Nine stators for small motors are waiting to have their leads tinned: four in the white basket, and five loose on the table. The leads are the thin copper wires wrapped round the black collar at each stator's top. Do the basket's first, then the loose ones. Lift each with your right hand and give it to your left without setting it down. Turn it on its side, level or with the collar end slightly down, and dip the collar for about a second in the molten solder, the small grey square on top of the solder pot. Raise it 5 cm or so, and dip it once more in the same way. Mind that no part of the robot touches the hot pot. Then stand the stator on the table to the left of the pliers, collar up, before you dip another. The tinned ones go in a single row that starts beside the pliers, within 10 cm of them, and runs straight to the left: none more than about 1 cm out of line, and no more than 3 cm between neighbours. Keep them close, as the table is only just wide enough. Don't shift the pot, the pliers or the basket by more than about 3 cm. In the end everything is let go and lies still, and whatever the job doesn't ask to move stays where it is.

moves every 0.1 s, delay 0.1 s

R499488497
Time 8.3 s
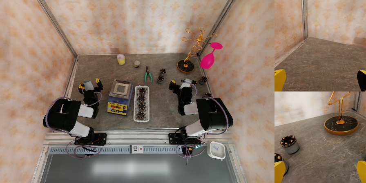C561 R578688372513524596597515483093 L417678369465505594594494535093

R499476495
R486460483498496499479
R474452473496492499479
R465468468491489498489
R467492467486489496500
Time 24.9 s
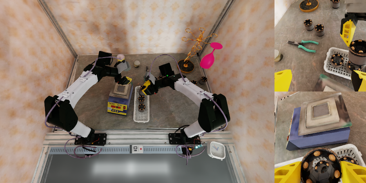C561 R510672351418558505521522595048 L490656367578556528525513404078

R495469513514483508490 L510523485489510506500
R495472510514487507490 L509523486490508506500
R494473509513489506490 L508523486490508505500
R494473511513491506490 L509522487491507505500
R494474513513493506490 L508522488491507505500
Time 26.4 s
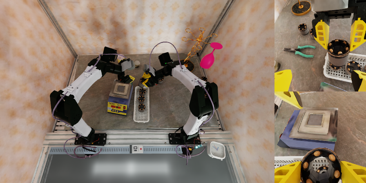C561 R510667362417555497502509600048 L495655367579558520514514402078

R495480503507497506490 L503522488491503504500
R497487501505498504490 L500516490493502503500
R498493500503499502490 L499510493496501502500
R499494501503500501490 L498507496
R499494502503500501490 L499505498
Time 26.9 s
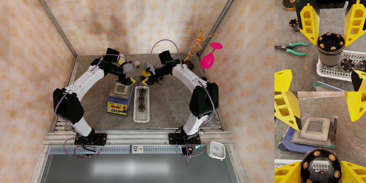C561 R509663362414552497499505600048 L496659365578562513511508401078

R499495502503500501490 L499505499
R499495501 L499504499
R499495501 L500503499
R500496500
R500496500
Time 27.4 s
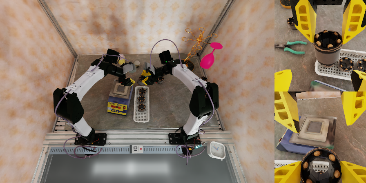C561 R509663363414551497499504600048 L496660364577562512510507401078

R500497499
R500497499 L500498501
R500497499 L500498501
R500497499 L500498501
R500497499 L500498501
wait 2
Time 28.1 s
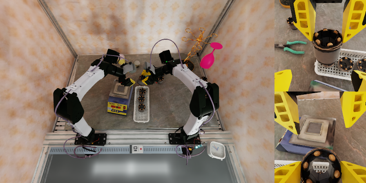C561 R509662363414551498499502600048 L496661364577563512510507401078

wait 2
L506504501499501500500
L512510500498503501500
L519517499497504502500
L524520500496505502500
L524515502497505501500
L524509506499504500500
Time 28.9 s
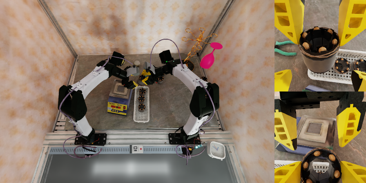C561 R509662363414551498499502600048 L501668361576565504505501400078

L521500508
L519496508501501499500
L513493508
L508493509
L504494508
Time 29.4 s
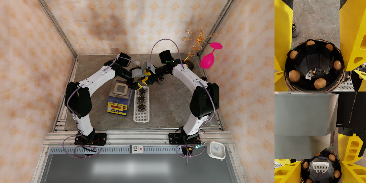C561 R509662363414551498499502600048 L507671361575566499500499400078

L503495508
L503495508
L503495508
L503495507
L502497504
L501499503501500500460
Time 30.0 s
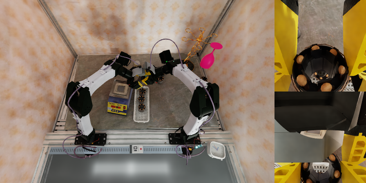C561 R509662363414551498499502600048 L508669362576565500501499400078

L500500502500500500460
L500501501500500500460
L500501501500500500460
L499501501500500500460
L500501500500500500460
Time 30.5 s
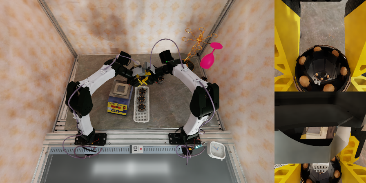C561 R509662363414551498499502600048 L509669363576565501501500400048

L500500501
L500500500
L499501500
L499500500
R500501500500500500517
R500501500500500500517
R500501500500500500515
R501504500 L500497499
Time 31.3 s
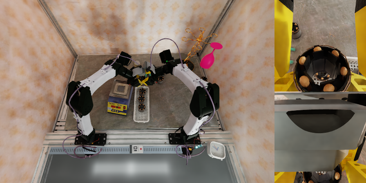C561 R509660363413550498499501600063 L509671363575566501502499400048

R501507500 L500493498
R501507501 L501492497
R508506501500502498500 L498496495500501501490
R514505501501503498500 L494500492498500503490
R526504501503506498500 L484504490498501509490
R536504501504508498500 L476507488499503515490
R543503506508510497500 L471502490504507517490
